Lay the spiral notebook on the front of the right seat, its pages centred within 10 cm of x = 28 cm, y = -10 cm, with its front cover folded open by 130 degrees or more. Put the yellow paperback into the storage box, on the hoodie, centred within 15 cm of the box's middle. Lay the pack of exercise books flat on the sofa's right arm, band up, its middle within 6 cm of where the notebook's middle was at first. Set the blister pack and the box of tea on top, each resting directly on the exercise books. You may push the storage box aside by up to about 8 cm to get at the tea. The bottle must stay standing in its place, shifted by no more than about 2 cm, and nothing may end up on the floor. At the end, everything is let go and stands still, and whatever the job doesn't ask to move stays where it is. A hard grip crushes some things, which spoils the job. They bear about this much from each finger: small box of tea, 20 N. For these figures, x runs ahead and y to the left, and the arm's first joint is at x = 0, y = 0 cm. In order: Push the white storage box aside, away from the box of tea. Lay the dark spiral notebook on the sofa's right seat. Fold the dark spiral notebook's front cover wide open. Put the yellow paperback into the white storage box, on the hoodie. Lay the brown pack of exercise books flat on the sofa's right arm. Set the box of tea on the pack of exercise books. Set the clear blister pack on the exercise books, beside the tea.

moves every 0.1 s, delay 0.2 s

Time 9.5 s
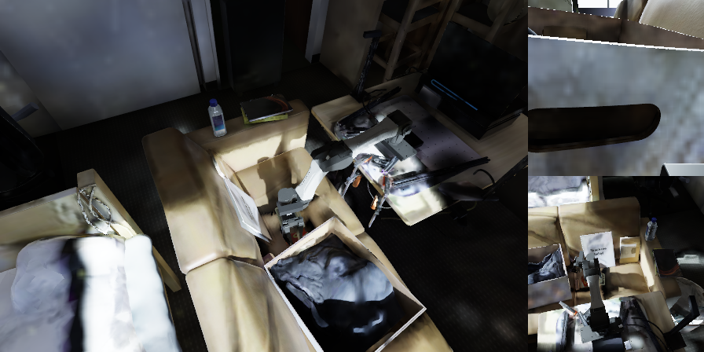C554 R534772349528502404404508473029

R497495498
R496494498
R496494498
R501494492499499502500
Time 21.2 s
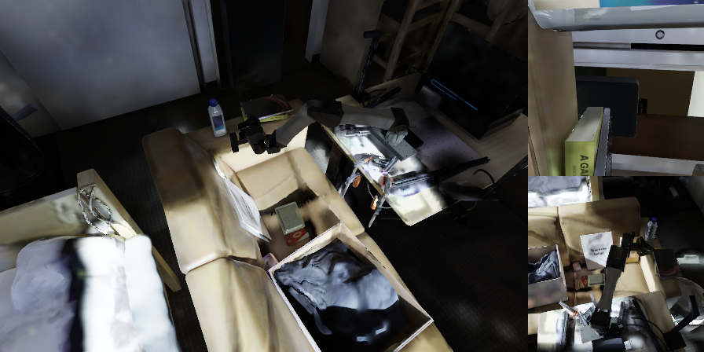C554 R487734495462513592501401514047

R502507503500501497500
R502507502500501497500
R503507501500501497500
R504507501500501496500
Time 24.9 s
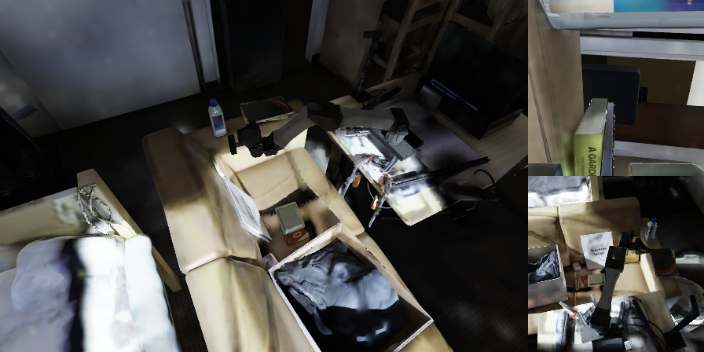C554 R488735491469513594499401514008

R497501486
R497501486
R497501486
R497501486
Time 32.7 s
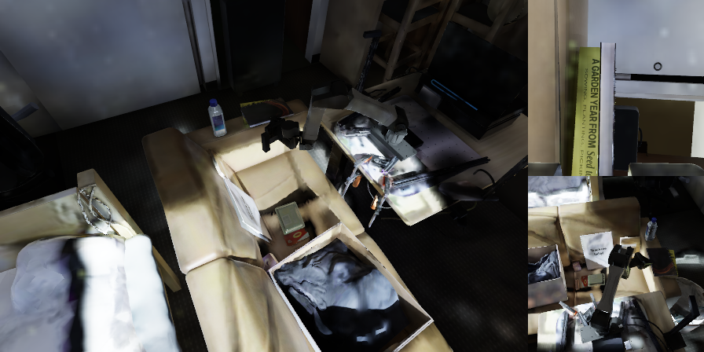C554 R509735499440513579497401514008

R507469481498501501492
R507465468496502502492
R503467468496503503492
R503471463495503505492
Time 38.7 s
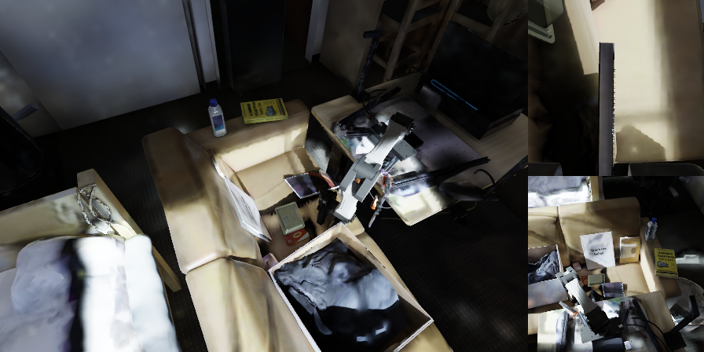C554 R565790435433520571507406533008

R502498503
R502499503
R501499503
R501500502
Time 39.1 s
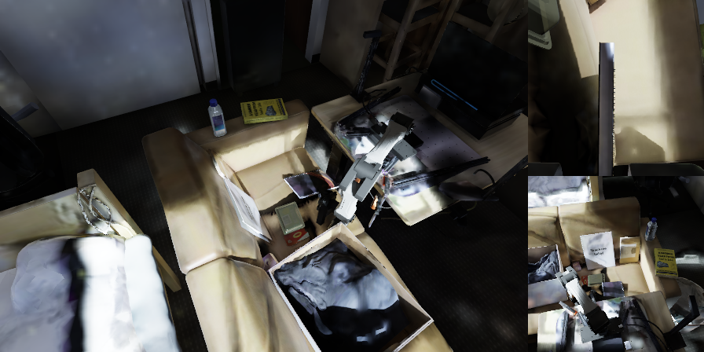C554 R564789435432520571507406533008

hold
hold
hold
hold
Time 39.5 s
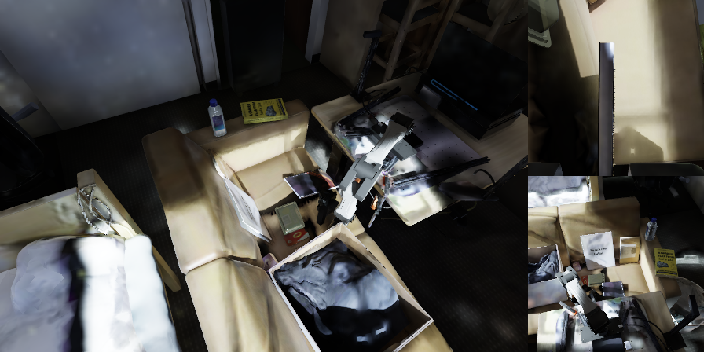C554 R565789435432519571507406532008

R501500501500500500516
R500500501500500500516
R500500501500500500516
R501503500
R502504500
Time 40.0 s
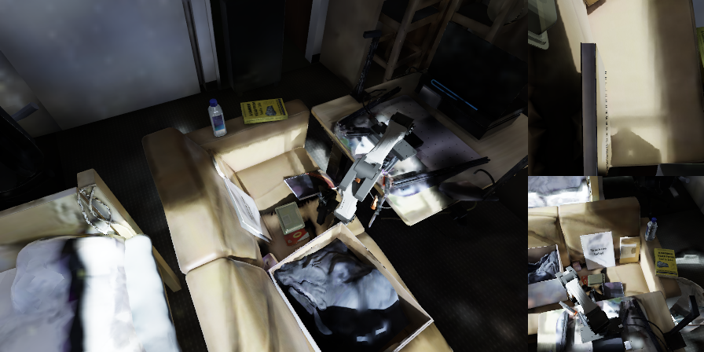C554 R564788435432518571507405531026

R502504500
R502504500
R506505493496500498500
R510506486495500496500
R514506480493500494500
R517506477492500494500
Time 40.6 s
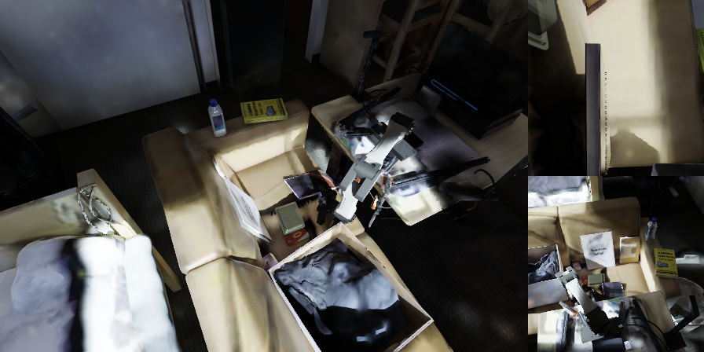C554 R564788435431518570506405531024

R506495482491502496500
R496484490491503497500
R482479501487507495500
R472481508485509492500
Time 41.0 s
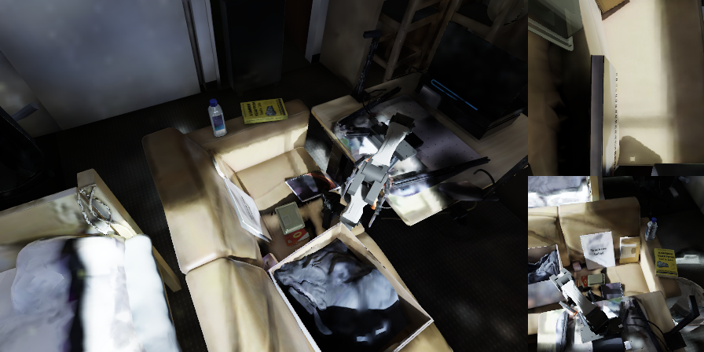C554 R568787429430524567501406535024

R471492507484509492500
R476498502483506489500
R484500497481503486500
R496497494479501482500
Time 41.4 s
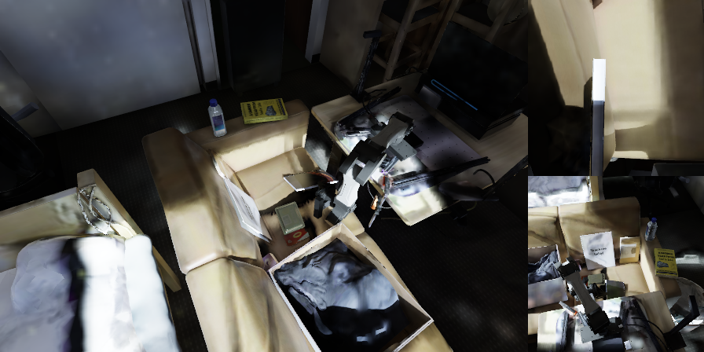C554 R561778434440535571500410544024

R502496491478500480500
R505497488477499480500
R507498485476499480500
R511499485475499479500
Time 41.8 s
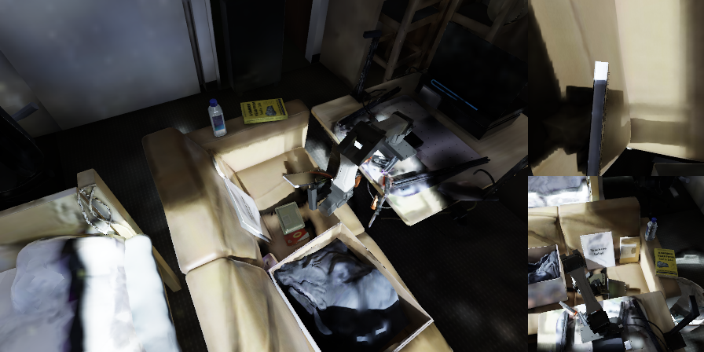C554 R561773435450557565487421559024

R513499486475499478500
R515499486475499478500
R516498486476499477500
R518496487476499477500
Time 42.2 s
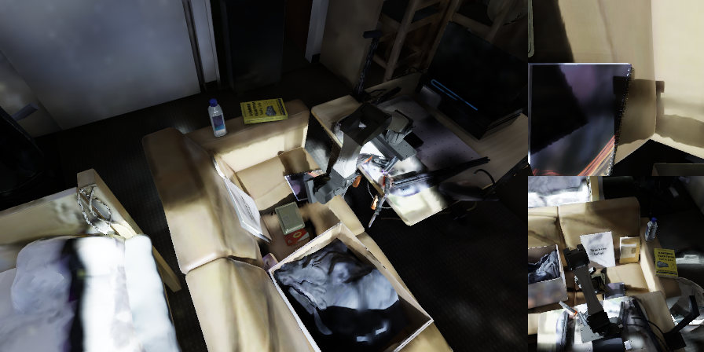C554 R562769434461574554477435572024

R520495487476499476500
R522493487476499476500
R522493487476499476500
R523492486477499476500
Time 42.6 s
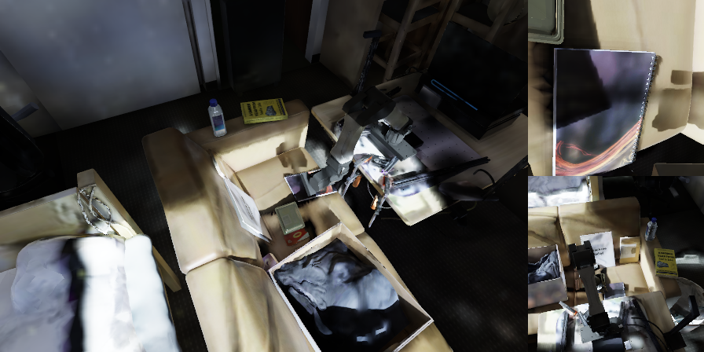C554 R565765432476589538468456584024

R523490486476499476500
R521488484476499476500
R518486483475500477500
R512489483481500484500
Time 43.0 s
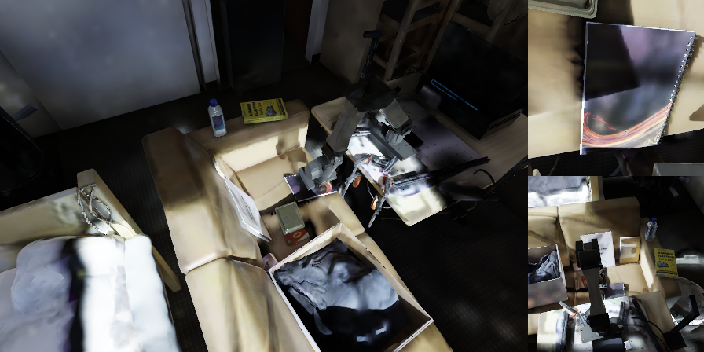C554 R570762431497598521462480590024

R509493485486499490500
R507497487491499494500
R503498488493500497500
R500499489494500498500
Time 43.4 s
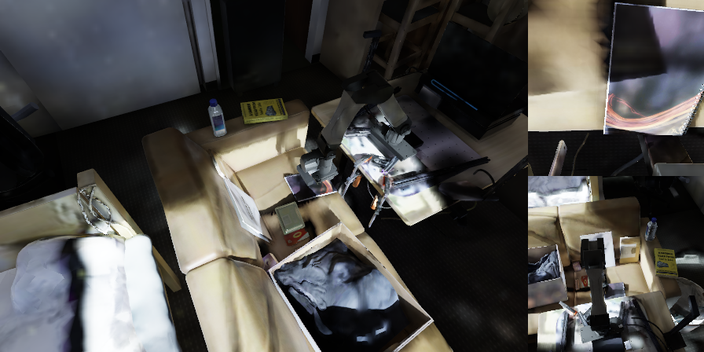C554 R574759430511599508461497592024

R499499490494500499500
R497500492495500500500
R497500494497501500500
R497500496
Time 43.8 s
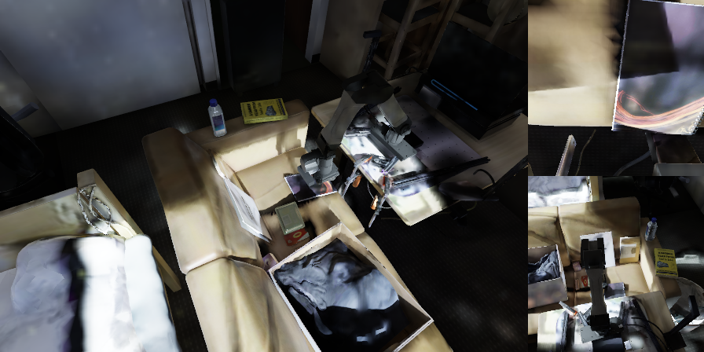C554 R575759428514599504461502592024

R497500498
hold
R501501501
R501501501
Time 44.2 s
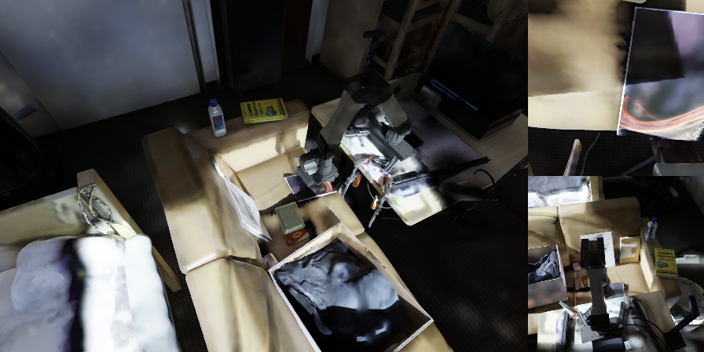C554 R574759427514599501461504592024

R501501501
R501501502
R501501501
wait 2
R501501502
hold
R498515500500501501476
R496530498498502503476
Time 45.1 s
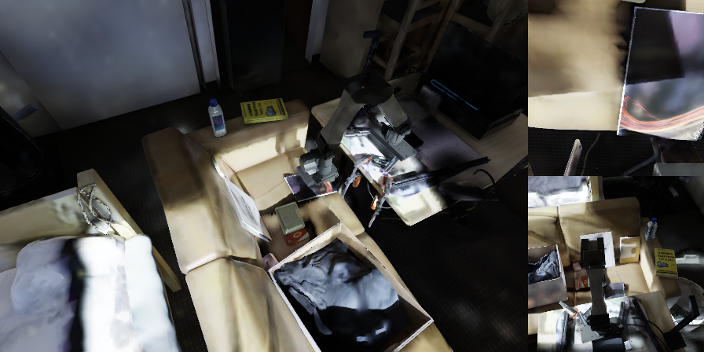C554 R574759427514599501462504592024

R493544496497502503489
R495536497498502503500
R490536495496502504500
R485537493495503506500
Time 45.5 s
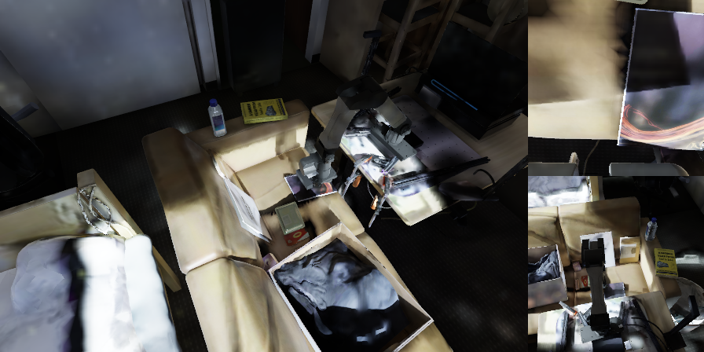C554 R574766427513599501462504593000

R484546492494504506500
R491536494495503504500
R493533494496503504500
R491530494496503504500
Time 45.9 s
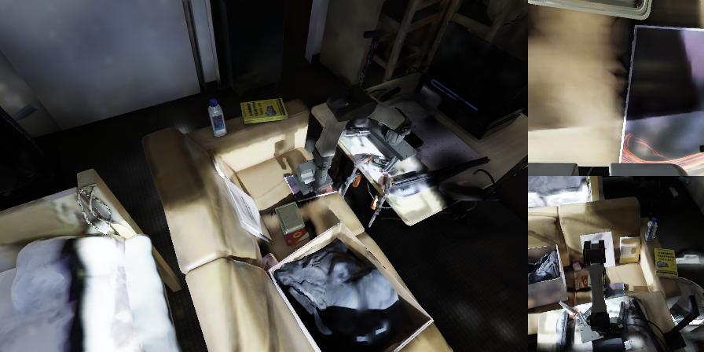C554 R571778426510599498465505593000

R489532494495503504500
R493528496496502503500
R496523498497501502500
R497519498
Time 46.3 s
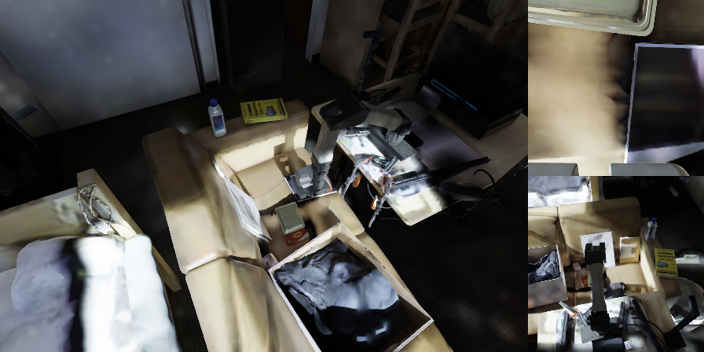C554 R569787424506600495467507594000

R497518498
R500513499
R502512500
R503512501
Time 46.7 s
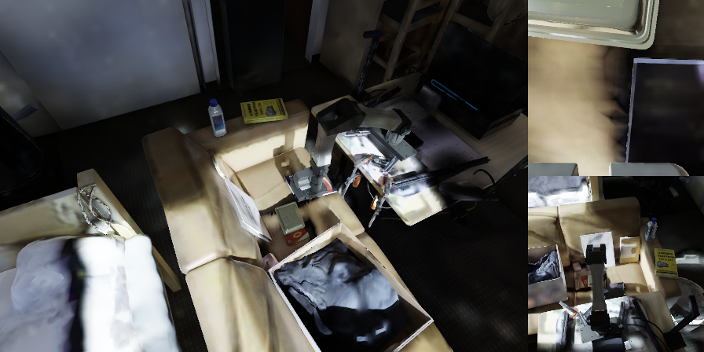C554 R567791424504600495467507594000

R502514501
R502515501
R503513501
R504510501
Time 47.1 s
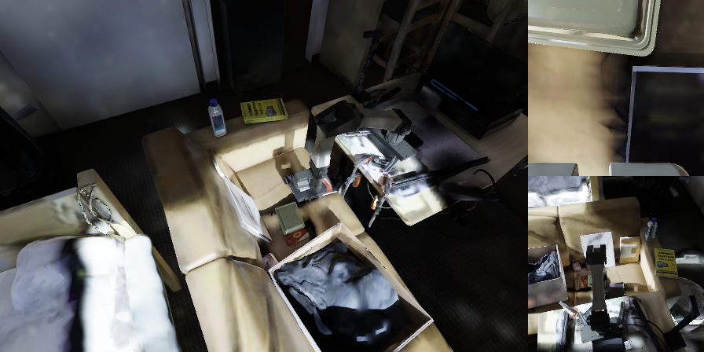C554 R566794424504600494467507594000

R504508501
R504506501
R504506501
R505506501
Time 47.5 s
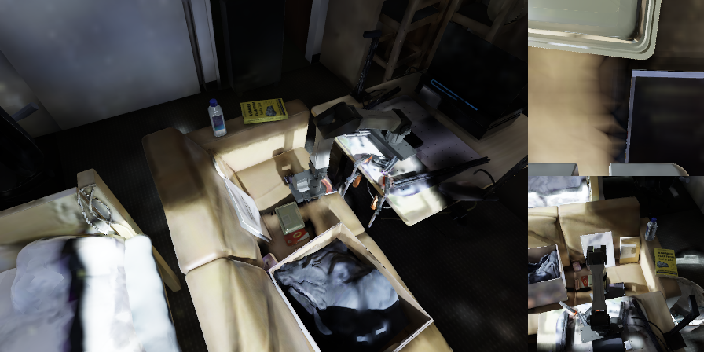C554 R566795424504600494467507594000

R505506501
R505505501
R503503500
hold
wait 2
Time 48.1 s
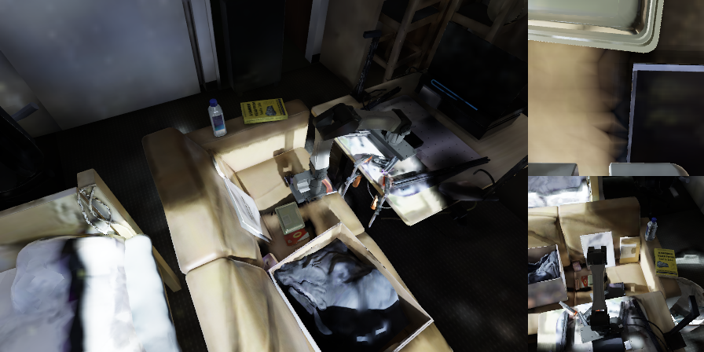C554 R567796424505600493468508594000

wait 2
R498500505
R496500510
R495500514
R495500515
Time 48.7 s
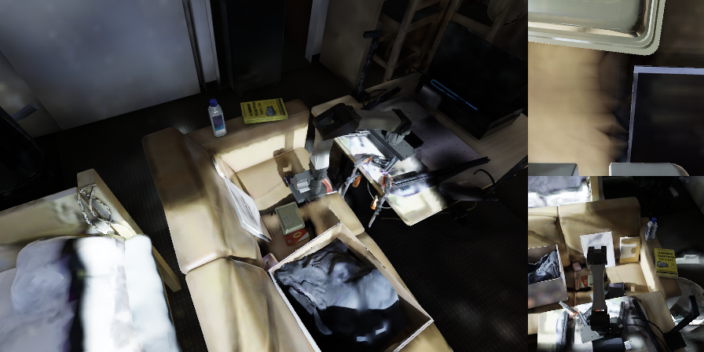C554 R567797424505600493467508594000

R490493510500500501500
R484486507500499503500
R485484509501499503500
R485482510502499504500
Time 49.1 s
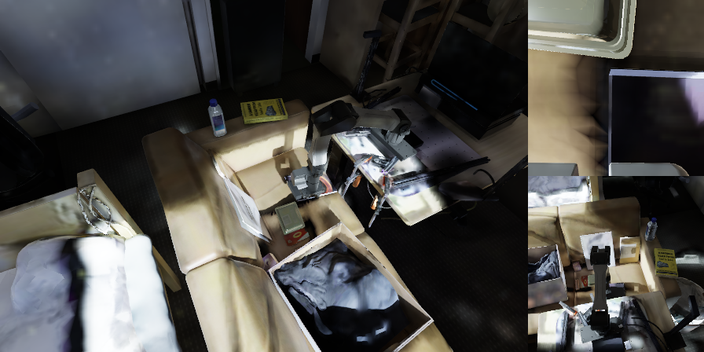C554 R565796427505599490468511594000

R485480510502500504500
R487479510502499504500
R488480511503499503500
R489480512503499503500
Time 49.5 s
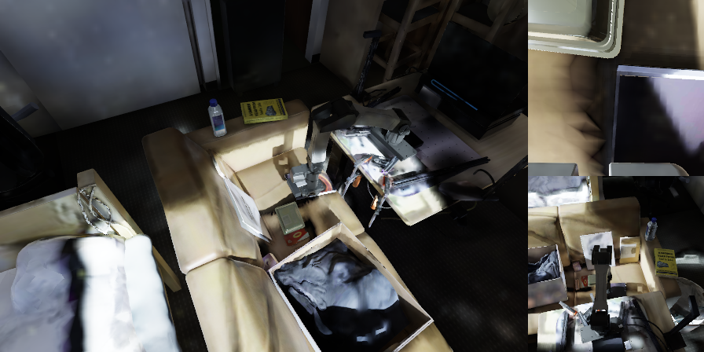C554 R564794428505599489468512594000

R489480512503500503500
R490479513503500503500
R491479513503500503500
R491479513504499503500
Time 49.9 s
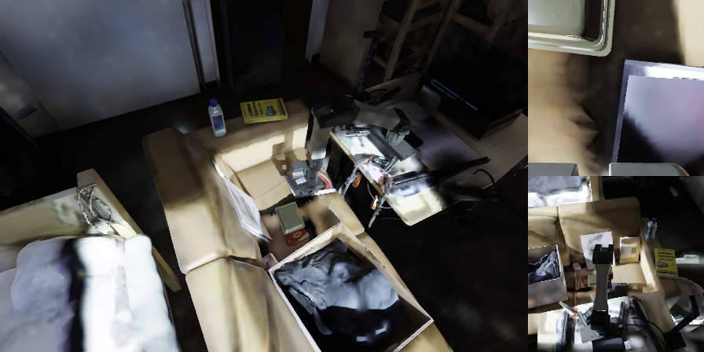C554 R563791430504599489468512594000

R501486506509499503500
R508493500513499503500
R513498498515500503500
R509498497512501502500
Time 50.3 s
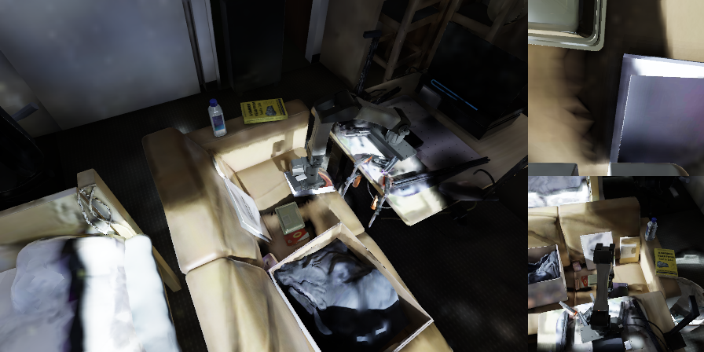C554 R564789432504599490468510594000

R502498497514503506500
R500498496518504508500
R499501498523504510500
R501504500526503511500
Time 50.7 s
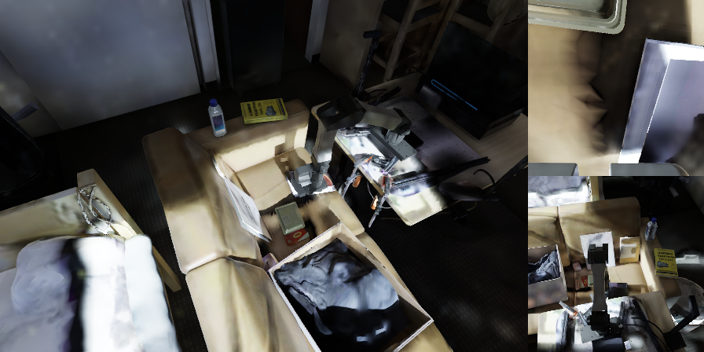C554 R567789430502600502465499594000

R498506506526504511500
R497506511526505511500
R497502512522505510500
R497501512522504510500
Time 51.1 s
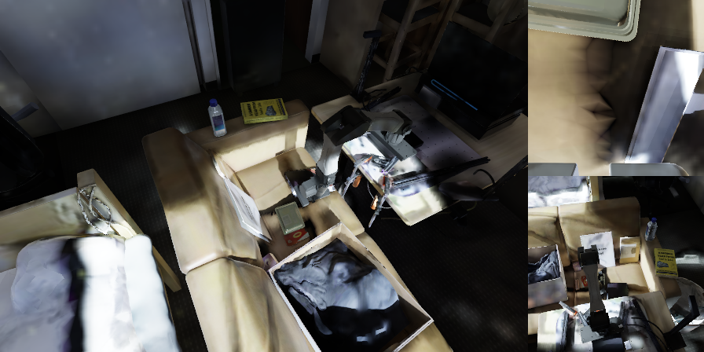C554 R567791427493597523465476590000

R499501512523504509500
R500500510518503507500
R502497510513503505500
R503493510509503503500
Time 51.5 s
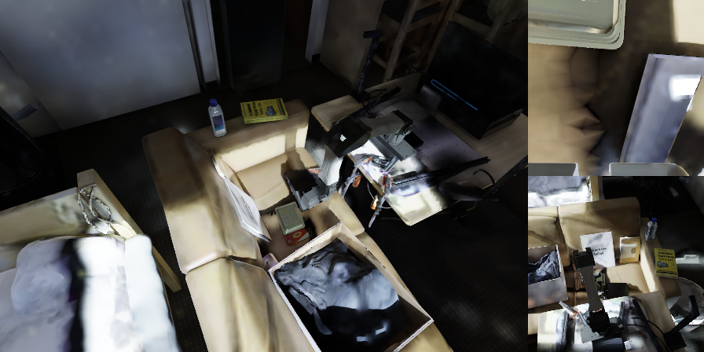C554 R565794428485591540469457585000

R502494508506502502500
R501495506505502502500
R501496505504501502500
R501497504503501501500
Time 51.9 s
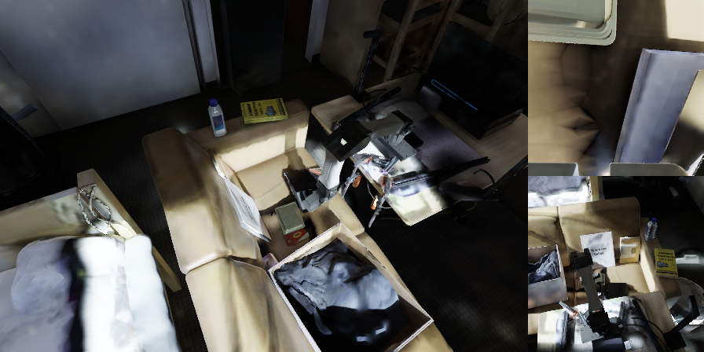C554 R566794430484587546471451582000

R501498502
hold
hold
hold
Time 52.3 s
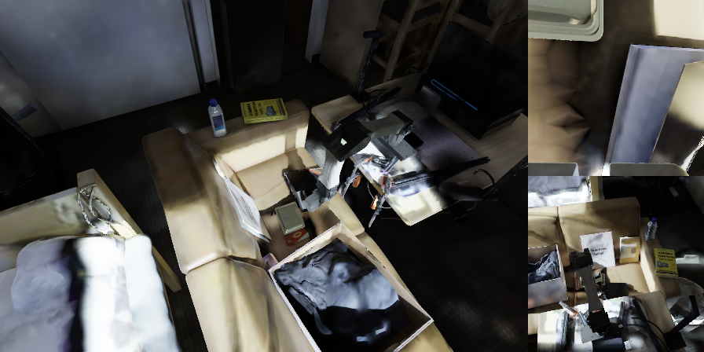C554 R566793431483586549472449581000

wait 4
R498501504500502500500
R497501508500504500500
R495502512500506500500
R494503515500508500500
R493496515500507501500
R494489514500505501500
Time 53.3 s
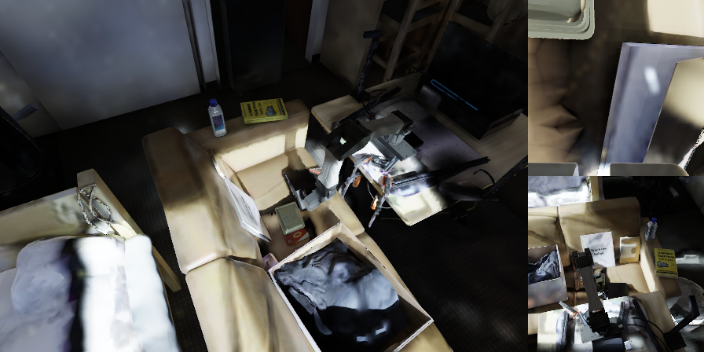C554 R565793433484586549475448582000

R495479512501502502500
R491470511501501503500
R483465511502500506500
R479464512502500507500
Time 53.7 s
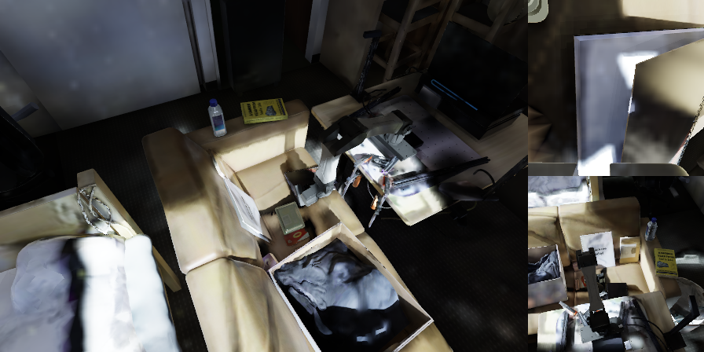C554 R567791437489585551478448582000

R480465518503499506500
R482466522504499505500
R482467526505499505500
R481468528505499505500
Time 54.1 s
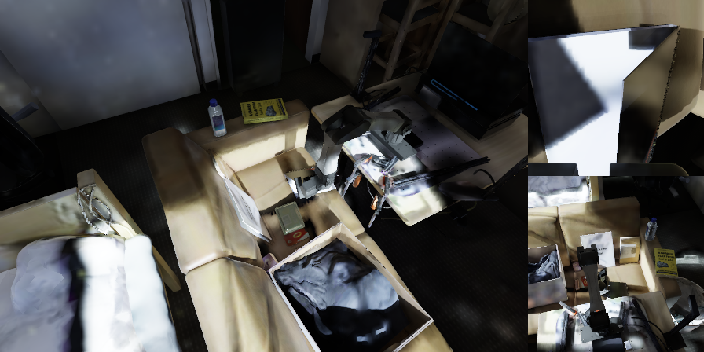C554 R565782442487584553481445582000

R480470531504498505500
R480471534503498505500
R479473536503498504500
R478476537502498504500
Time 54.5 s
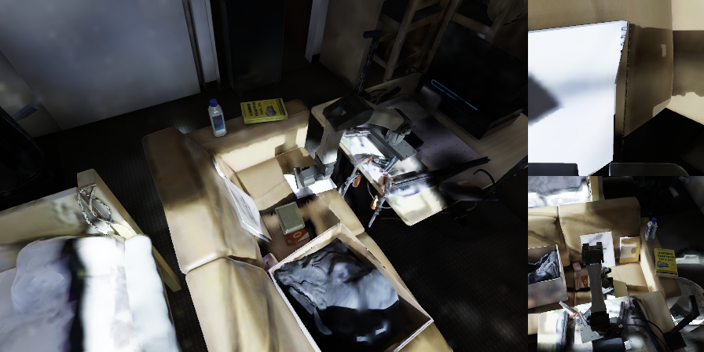C554 R563774450486582556482442580000

R478482539502497503500
R480486540502497503500
R480493540501496502500
R481497539501496501500
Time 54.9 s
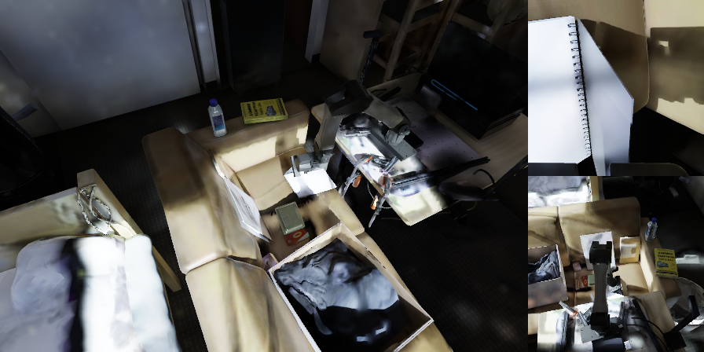C554 R560769462486581557483441579000

R480503538500496501500
R480509537500496500500
R479516534498496500500
R479521532497496500500
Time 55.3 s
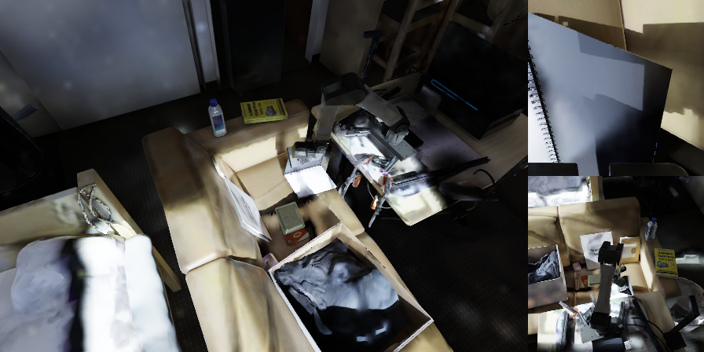C554 R557769474487580559483440578000

R479524528494495500500
R479526526493495500500
R480528521491496499500
R482527516491496499500
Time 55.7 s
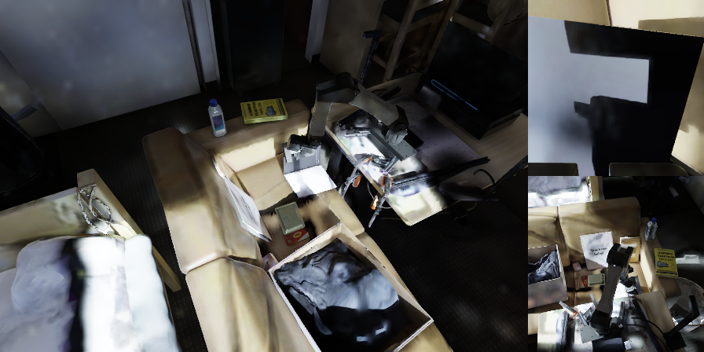C554 R553775485488581557482441579000

R485525511491496499500
R492517505493496499500
R495515503493496498500
R497514503494497498500
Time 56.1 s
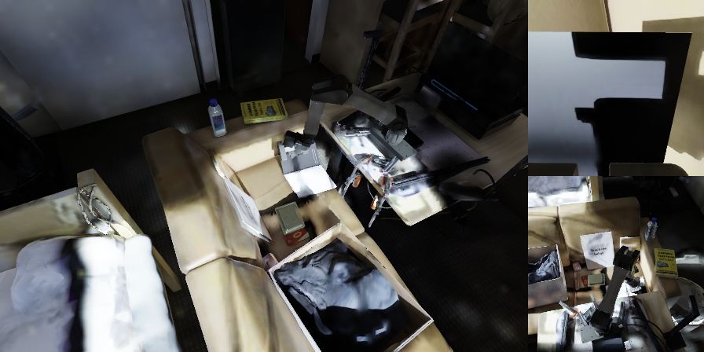C554 R548783491487584552482446582000

R495515504494498498500
R497514505494498498500
R498513504494498498500
R498512504495498498500
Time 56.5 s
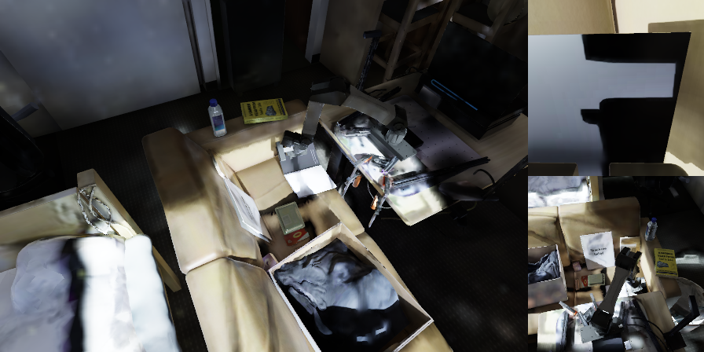C554 R547786492488586549480450584000

R498512504495498498500
R498511503495498498500
R500508502496499498500
R501506501497499499500
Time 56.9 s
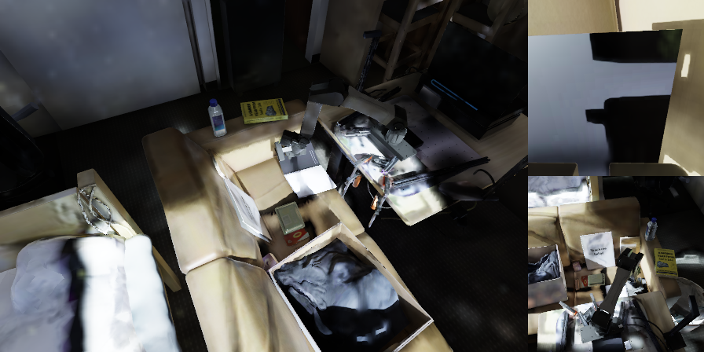C554 R546789493488588546479452586000

R501505500497499499500
R501505500497499499500
R501505500497499499500
R501504500497499499500
R501504501
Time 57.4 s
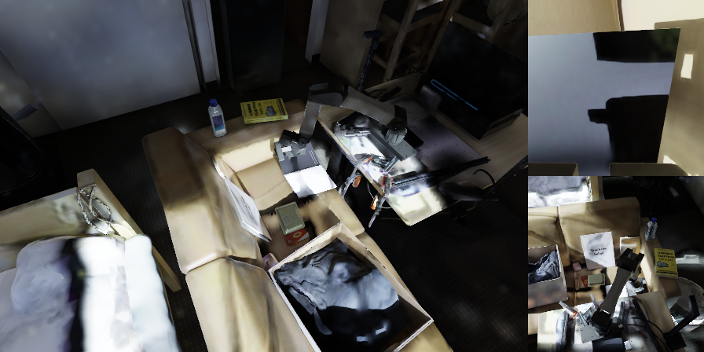C554 R546789493489588545479453586000

R501502501
hold
hold
hold
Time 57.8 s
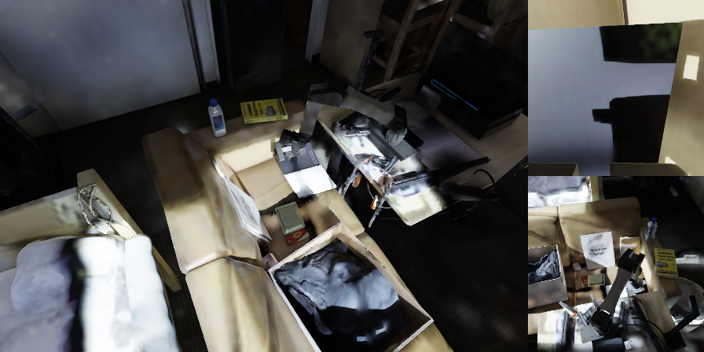C554 R546790493489590543478456587000

hold
R494477496501500502534
R488455492502500503534
R481444490507501505528
R468439489513501508506
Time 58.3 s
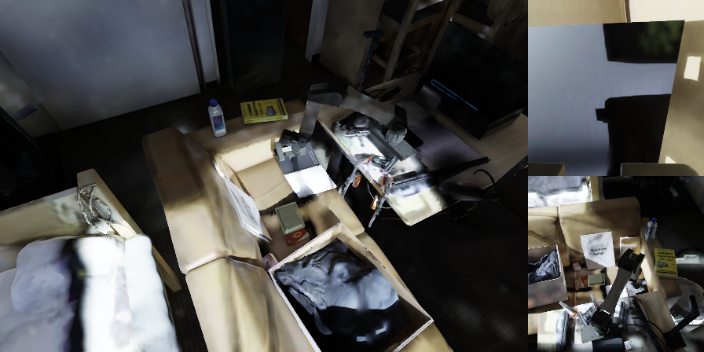C554 R547790493490590543477456587017

R462447490519502510500
R470456491521504508500
R474460494523506508500
R473458497525507509500
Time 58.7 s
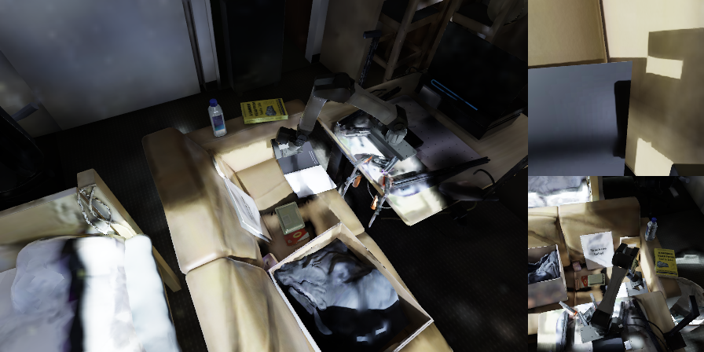C554 R539776488484585550477447582034

R472457497526507509500
R473458496526507509500
R477462495526507508500
R483466495526507506500
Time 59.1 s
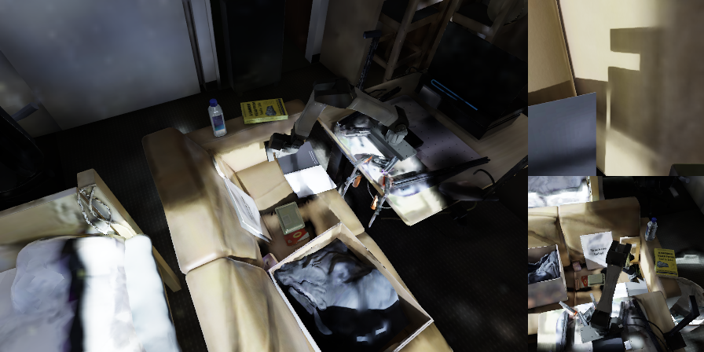C554 R529766485479571567483430569034

R487468495526507505500
R487467494526507505500
R484465493527506506500
R482464492527506506500
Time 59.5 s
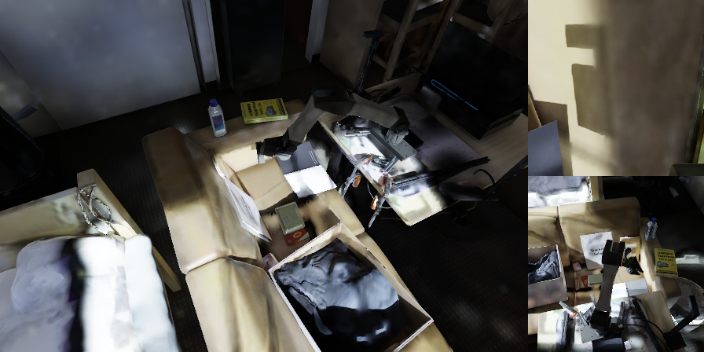C554 R519757483477553582491415553034

R482463492527506506500
R482463492527505505500
R483461497524505504500
R483459501521505504500
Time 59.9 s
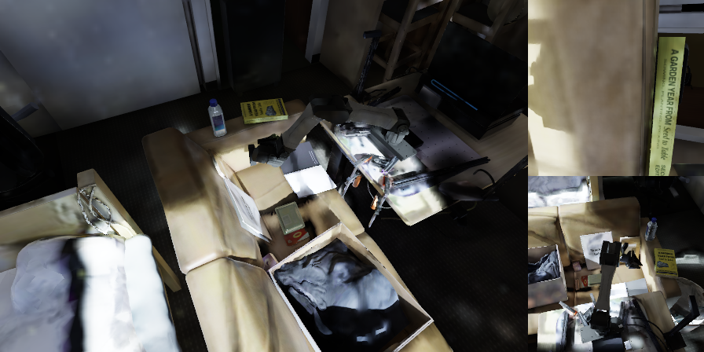C554 R511749480477532592499405532034

R481456512515504504500
R480453521511504504500
R485464526507503504500
R492475530505504503500
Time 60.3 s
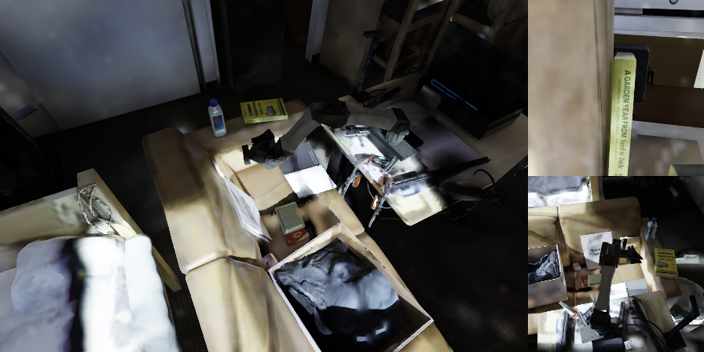C554 R505740481477515596499401515034

R499491525503503503500
R503503517
R504511511501499501500
R505512507
